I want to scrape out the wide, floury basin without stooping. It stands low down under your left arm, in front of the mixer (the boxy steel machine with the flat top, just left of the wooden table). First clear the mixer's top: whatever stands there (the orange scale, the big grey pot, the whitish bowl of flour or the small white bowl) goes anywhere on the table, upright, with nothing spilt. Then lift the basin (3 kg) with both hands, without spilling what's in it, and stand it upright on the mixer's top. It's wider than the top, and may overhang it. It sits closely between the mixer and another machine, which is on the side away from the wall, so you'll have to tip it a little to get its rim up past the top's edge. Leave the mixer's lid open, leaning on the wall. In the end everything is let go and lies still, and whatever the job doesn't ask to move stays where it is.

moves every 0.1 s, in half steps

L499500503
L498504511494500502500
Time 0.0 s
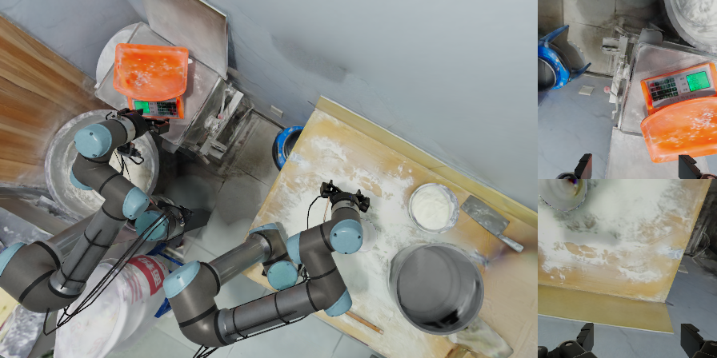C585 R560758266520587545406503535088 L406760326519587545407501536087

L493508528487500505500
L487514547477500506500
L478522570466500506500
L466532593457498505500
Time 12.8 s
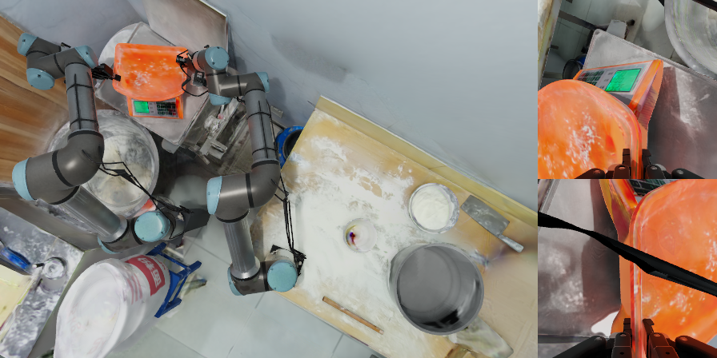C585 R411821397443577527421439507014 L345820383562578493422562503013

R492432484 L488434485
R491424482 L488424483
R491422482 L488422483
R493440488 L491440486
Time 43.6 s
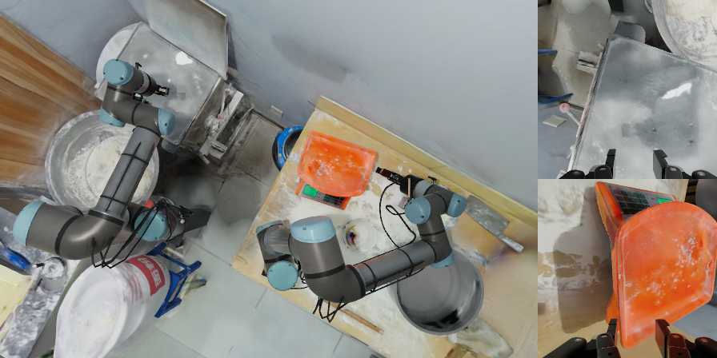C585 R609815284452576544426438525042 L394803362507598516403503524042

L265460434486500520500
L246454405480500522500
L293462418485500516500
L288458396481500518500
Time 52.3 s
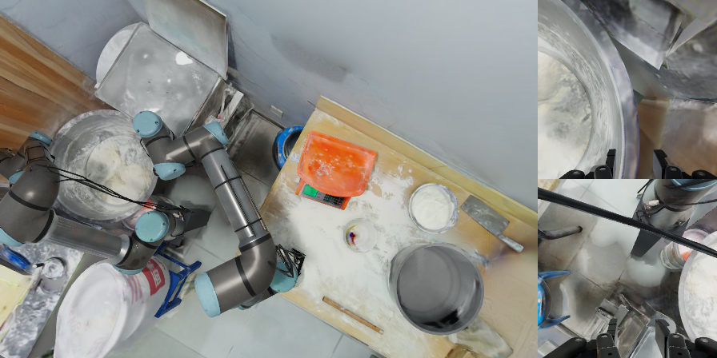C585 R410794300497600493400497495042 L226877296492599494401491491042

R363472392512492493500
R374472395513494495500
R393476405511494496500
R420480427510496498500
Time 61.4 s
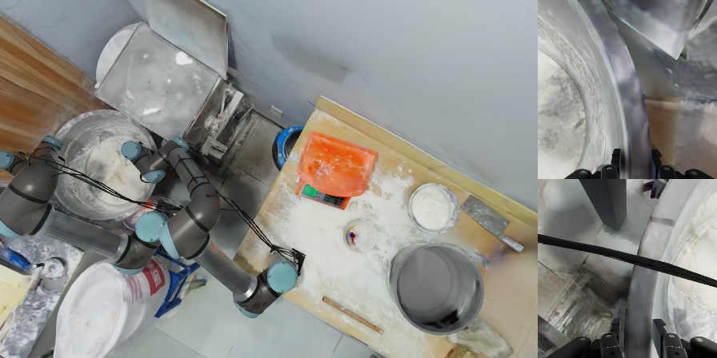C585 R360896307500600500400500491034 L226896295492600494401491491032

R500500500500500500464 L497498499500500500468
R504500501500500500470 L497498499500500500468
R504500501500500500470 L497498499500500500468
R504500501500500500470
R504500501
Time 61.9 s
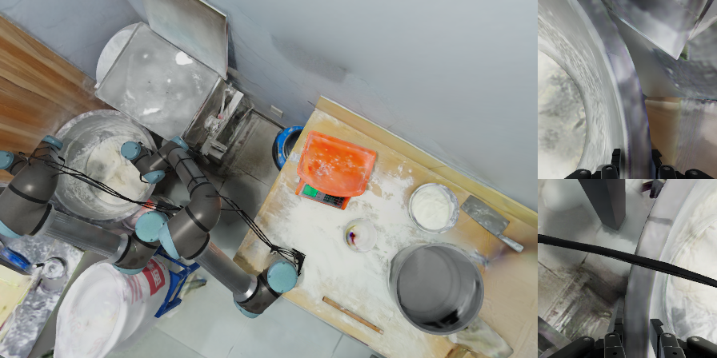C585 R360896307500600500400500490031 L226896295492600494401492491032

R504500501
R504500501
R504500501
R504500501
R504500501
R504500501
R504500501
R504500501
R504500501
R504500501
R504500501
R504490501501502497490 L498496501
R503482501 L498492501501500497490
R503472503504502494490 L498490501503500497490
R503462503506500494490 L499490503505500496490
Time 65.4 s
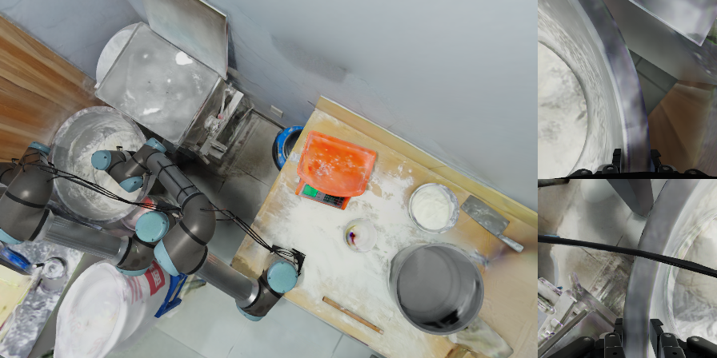C585 R359870306521596515403523493031 L228899297514599510401514492031

R493442498507500489490 L503504503505500490490
R493440498505500490490 L503500503505500490490
R493440498505500492490 L503496503503500490490
R493442498505500492490 L501492504504500492490
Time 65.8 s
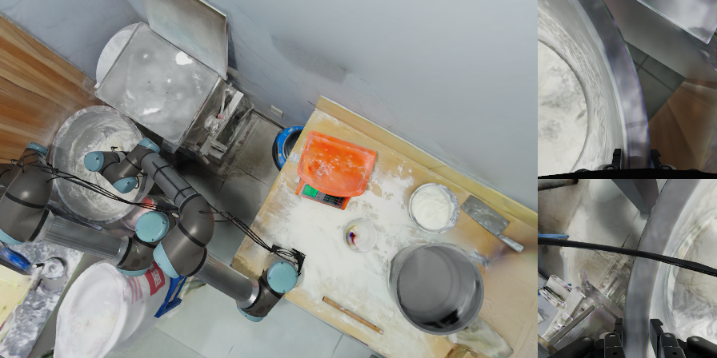C585 R359865306526595517404527493031 L229900297518598512402519492031

R494440500504500494490 L501482504502500495490
R494436500 L499470503
R496432501 L499458503
R496430501 L496444501
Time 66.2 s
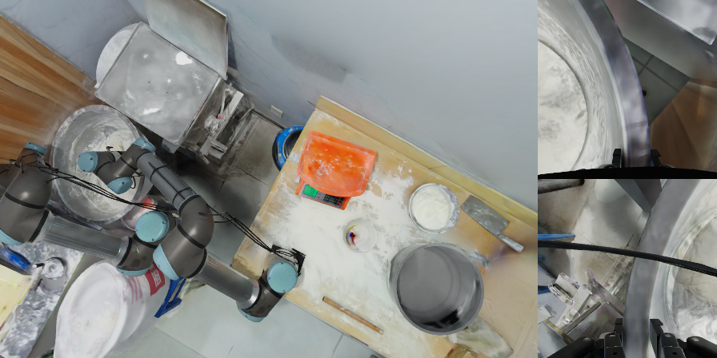C585 R358859305528594518405530493031 L229898297521597512403522492031

R497432503 L492436503
R498438505501500504490 L492432503
R500448506 L492434503499500504490
R500456506500500506490 L491434503498500507490
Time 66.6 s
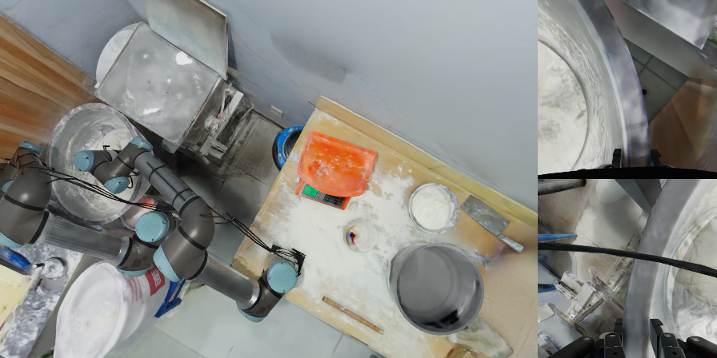C585 R358853306528594518405529493031 L229891297520597512403521492031

R503464508498500507490 L491436503499500509490
R503468508498500507490 L492440503497500510490
R505472509497500510490 L494444502497500510490
R507476508497500510490 L494444502497500510490
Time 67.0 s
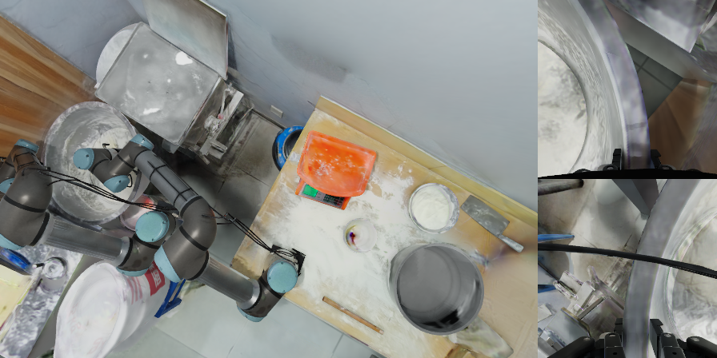C585 R358850306525595517404527493031 L228885297517598511402518492031

R507476508497500510490 L494444502497500510490
R505478509497500510490 L494444502497500510490
R505480507498500507490 L494452502498500507490
R505480507498500507490 L494452500496500508490
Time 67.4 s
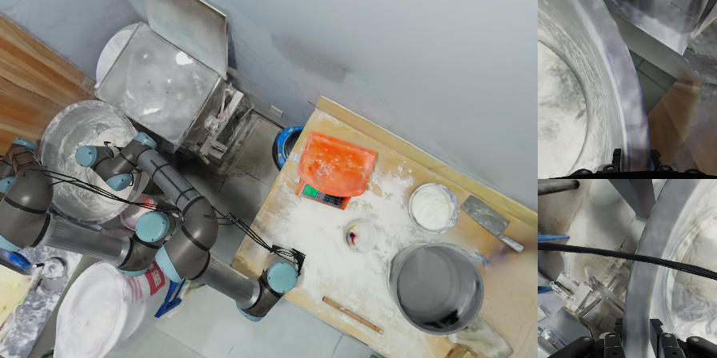C585 R359848307522596515403523492031 L228879297514599510401515492031

R505480507498500507490 L494452502496500508490
R505480507498500507490 L494448502496500508490
R505480509497500510490 L494446502497500510490
R505482507498500507490 L496454501498500507490
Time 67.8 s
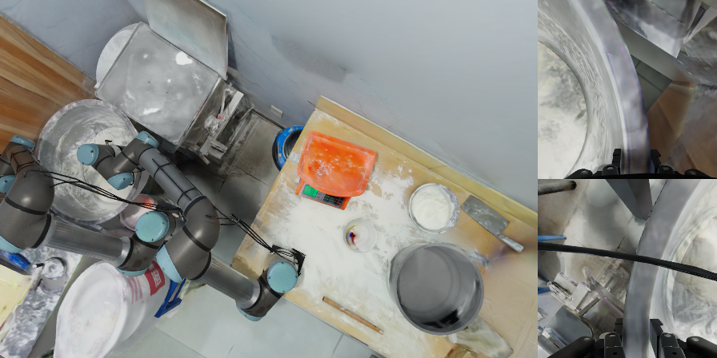C585 R359847307519597514402520492031 L227874297511599508401512492031

R505482507498500507490 L496452501496498508490
R505482507498500507490 L496452501496498508490
R505482507496500508490 L496448499497498510490
R505482507497500510490 L494446502497500510490
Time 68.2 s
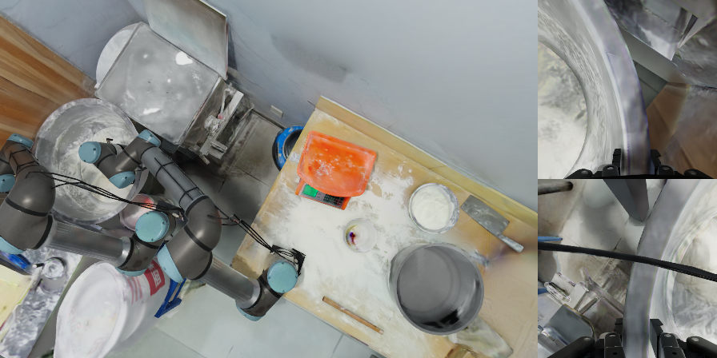C585 R359846308517598513402518492031 L227870297509599507401510491031

R505482507496500508490 L496452501497500510490
R505482507499500509490 L494450502497500510490
R505482507499500509490 L496450501497500510490
R505484507499500509490 L494448500497500510490
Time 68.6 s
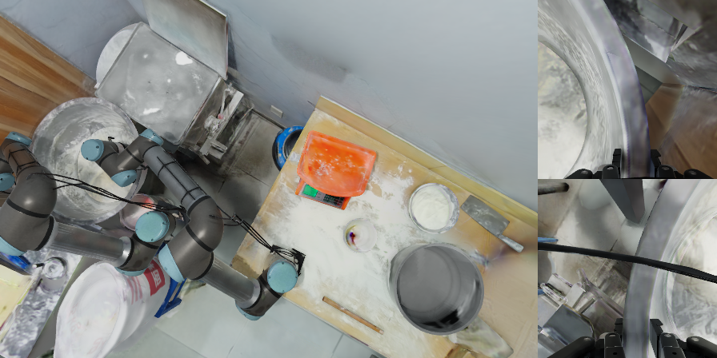C585 R360845308513598511401514491030 L227864297506600506401506491031

R505484507497500510490 L496446499497500510490
R505484507497500510490 L496446499497500510490
R505484507497500510490 L496444499497500510490
R503484508497500510490 L496444499497500510490
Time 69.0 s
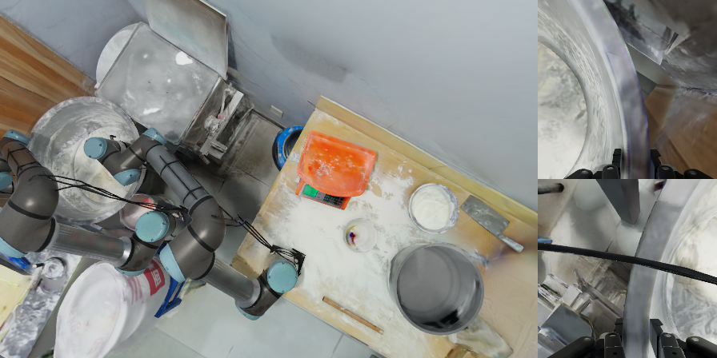C585 R360844309510599510401511491030 L226858297502600504400503491031

R502484506497500510490 L494442502497500510490
R502484506497500510490 L494442502497498510490
R502484506497500510490 L496444501497498510490
R502482506496500508490 L496444501497498510490
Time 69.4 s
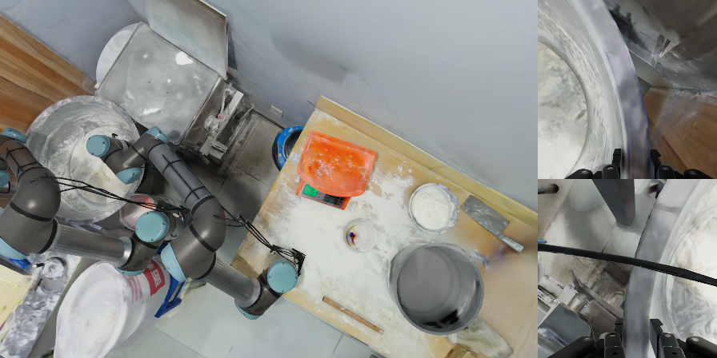C585 R360844309506599508401507491030 L226853297499600503400499491030

R502482506498500507490 L496442501498500511490
R504480505498500507490 L496442501497500510490
R504480505498500507490 L496442501497500510490
R504480505499500509490 L496444501497500510490
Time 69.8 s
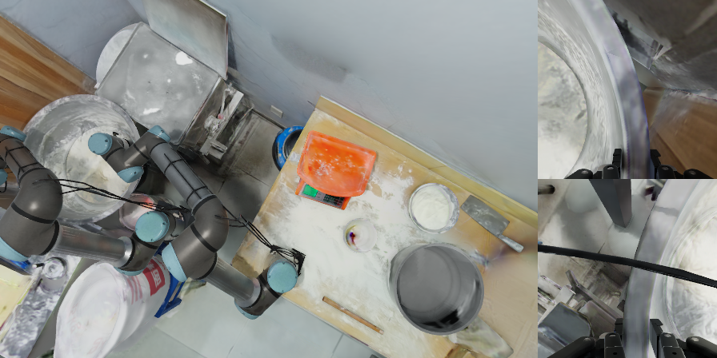C585 R360842309503600507401504491030 L226847297496600502400496491030

R505454507498500507490 L499420503497500510490
R505426509498500507490 L499394504497500510490
R507394508 L501370508498500507490
R508368510 L502350510500500506490
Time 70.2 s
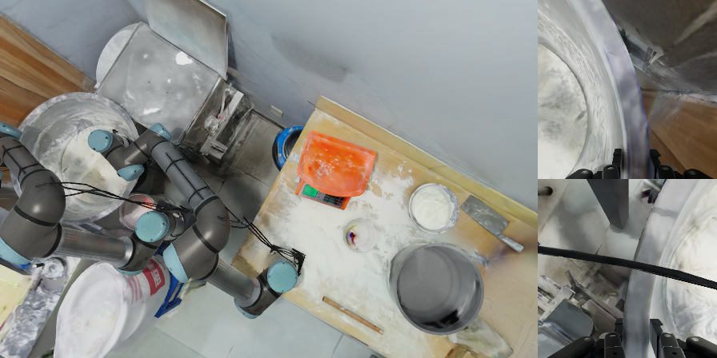C585 R361836310501600506400501491030 L227837298493600500401493491030

R509352512 L502342512
R510344511 L504338511
R517340517 L511336517
R522340524 L517338524
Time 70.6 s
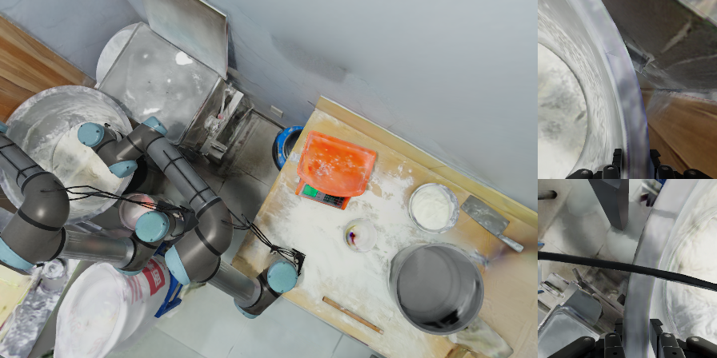C585 R362819311500600506400501491030 L228819299493600500401493491030

R528342530 L524340530
R534344535 L528342535
R534356535 L528354535
R533368533 L527366533
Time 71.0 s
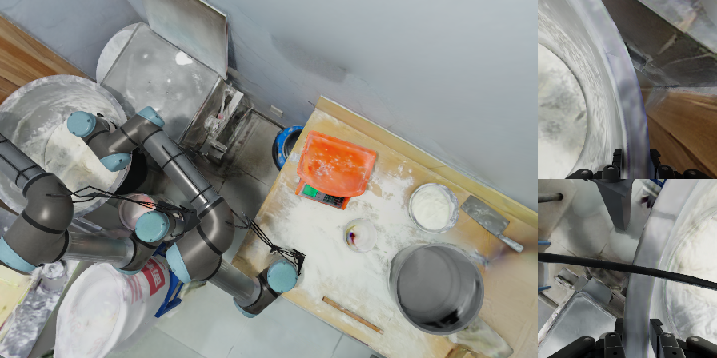C585 R364803315500600506400501491030 L230804302493600500401493491030

R524404525 L520400525
R517438517 L512430517
R512464510 L505454509
R506480506 L499470504
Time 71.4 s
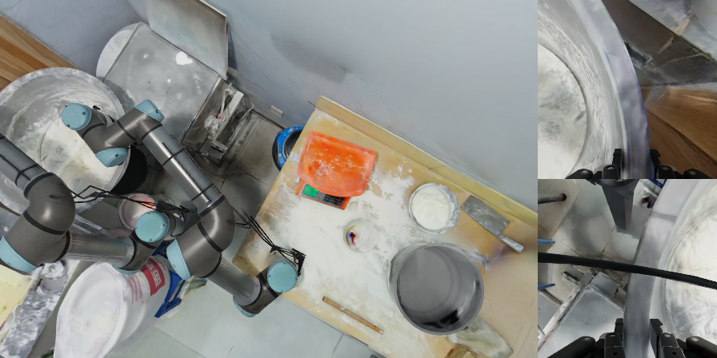C585 R367793317500600506400501491030 L233794305493600500401493491030

R506488504 L499480503
R503492503 L496484501
R503494503 L496486501
R503494503 L496486501
R509492507 L503484509
R517490511501502502490 L511482519
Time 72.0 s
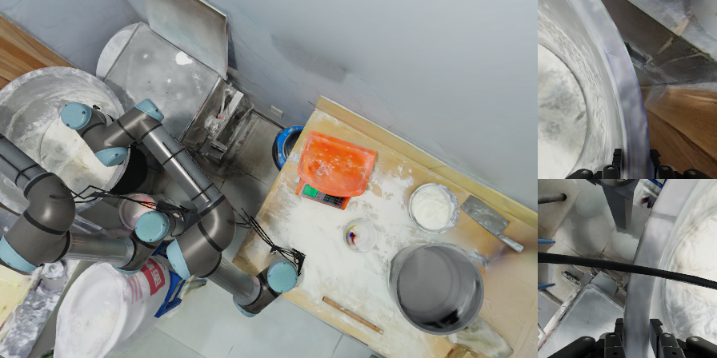C585 R367792318500600506400500491030 L233793306493600500401493491030

R523488515 L517480528501502504490
R526486518501504502490 L521478535
R528484518 L524478538501504504490
R524484515500504500490 L522480532
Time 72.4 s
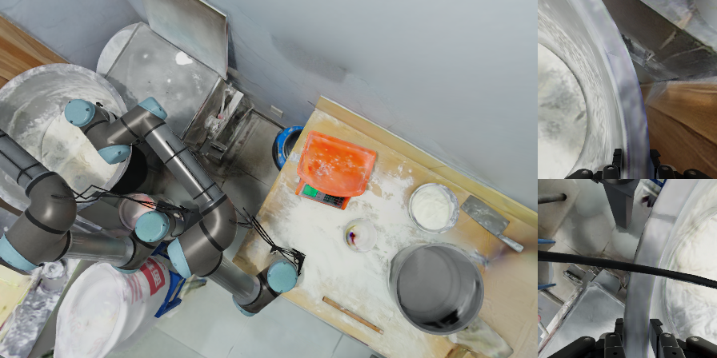C585 R370791320500600506400500492030 L236792309492600500401492492030

R525486516 L522482532
R527486516500504500490 L525484533501504502490
R528486518 L526484535
R530486519501504502490 L528486537501504502490
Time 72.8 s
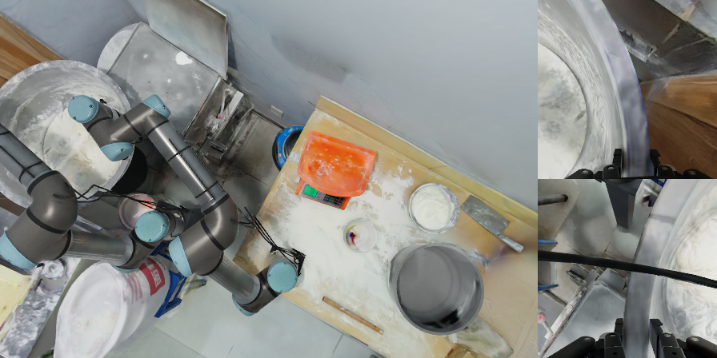C585 R372791322500600505400500493030 L238791313492600500401492493030

R531486521501506502490 L529486538
R527488516 L525486533501504502490
R528490518 L525488533
R528490518 L527490533501504502490
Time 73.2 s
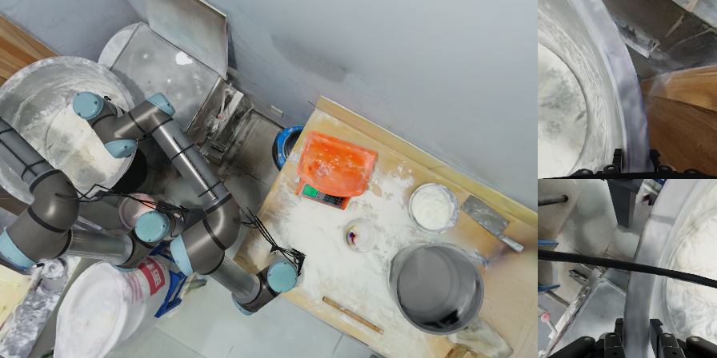C585 R376790324500600505400500495030 L242790318492600501400492495030

R530492519503504501490 L528492535
R531492521 L530494536499504503490
R531492521501504502490 L531494538
R528492518 L525494533
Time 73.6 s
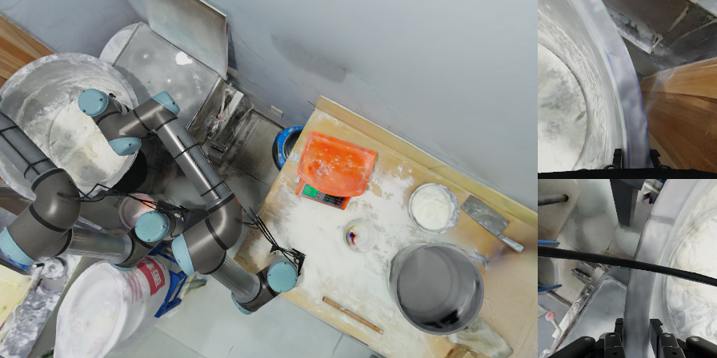C585 R379791326500600505400500497030 L244790322491600500400492497030

R528492518 L527494533501504502490
R528492518500504500490 L527494533
R528492518 L528492535501504502490
R530492519500504500490 L528492537
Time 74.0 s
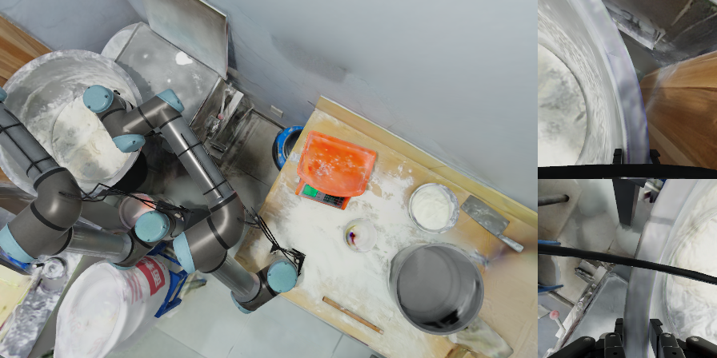C585 R383791329500600505400500498030 L248790326491600500400491498030

R530494519 L529492538501504502490
R528494518503504501490 L527492533
R527494516 L527494533
R528494518503504501490 L527494533501504502490
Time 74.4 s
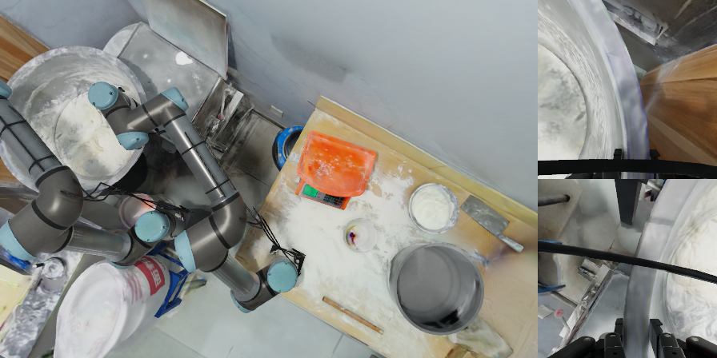C585 R386791331500600505400500500030 L251790330491600500400491500030

R528494519 L528494535
R531492521501504502490 L529494538501504502490
R531492521 L529494538
R526492518 L525494533500504500490
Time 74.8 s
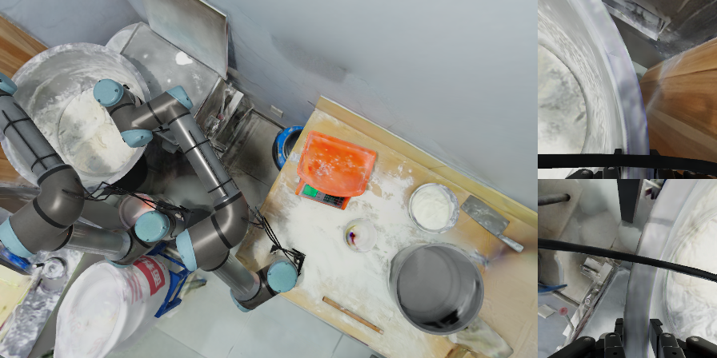C585 R389791333500600505400500501030 L254790334491600500400491501030

R525492516501504502490 L525494533
R528494518 L527494533500504500490
R528494518 L526492537
R528494519500504500490 L530494540501504502490
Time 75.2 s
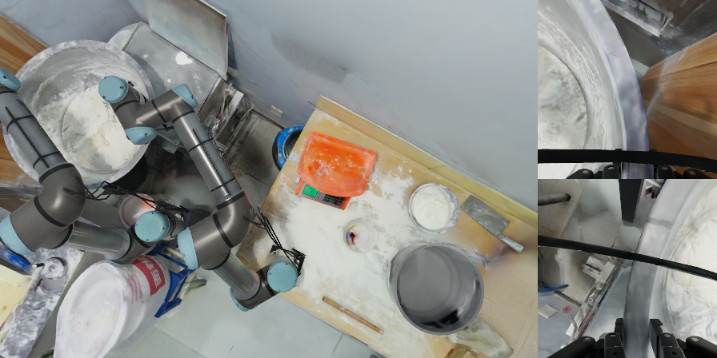C585 R392791335500600505400499503030 L258790339491600500400491503029

R529492521 L530494540
R525492516500504500490 L526494535
R525492516 L526494535501504502490
R526496518501504502490 L524494538
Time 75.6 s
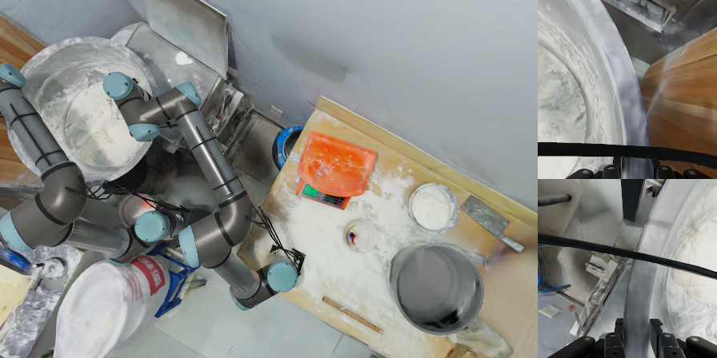C585 R396791337500600505400500504030 L261790343491600500400491504029

R526496520 L527494539
R526496520501504502490 L528494541501504502490
R528496519 L528494541
R525494516 L524492536
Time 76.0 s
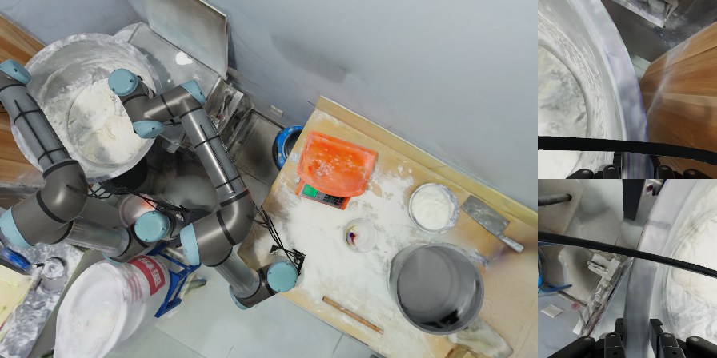C585 R399791340500600505400499506030 L264790347491600500401491505029

R525494516503504501490 L526492535501504502490
R525494516 L526492535
R526494518503504501490 L526494537501504502490
R528494519 L529494538
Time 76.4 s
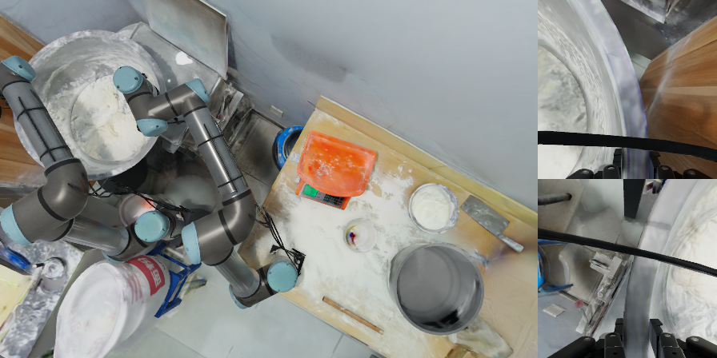C585 R402792342499600505400499507030 L267790351491600500401491507029

R529494521500504500490 L530494540501504502490
R526494518 L526494535
R525494516500504500490 L526494535501504502490
R526494518 L526494537
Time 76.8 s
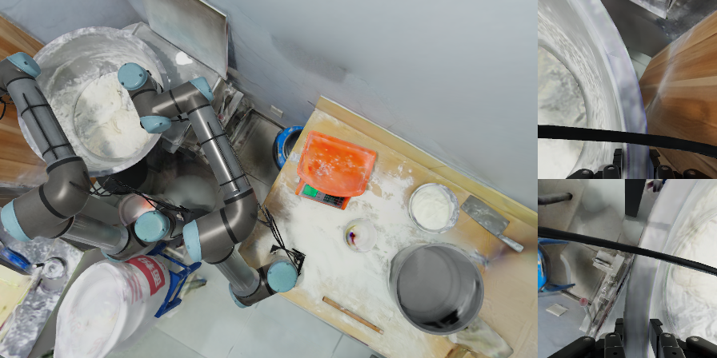C585 R405792344500600505400499508030 L271790355490600500401490508029

R526496518501504502490 L527494539501504502490
R526496520 L528494541
R529496521501504502490 L530494540503504501490
R524496519 L523494534
